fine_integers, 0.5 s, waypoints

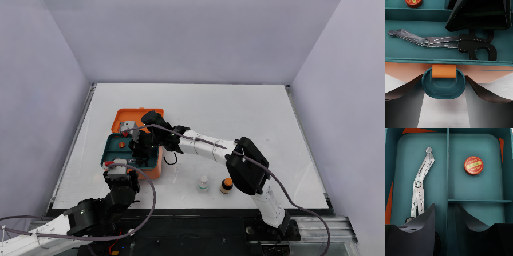R 277 223 120, 1 87 -49, 100 -1 -1, 22. L 185 232 106, 94 0 -33, 1 -100 2, 49. Camera -96 9 839, 56 -2 -83, -2 -100 2
27677,22273,12014,-15921,-15664,-9174,2168,18546,23195,10618,25546,251,18050,4892

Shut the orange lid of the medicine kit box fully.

29908,20759,19976,-16662,-13378,-8176,8601,18450,23380,10526,25744,-64,18078,520
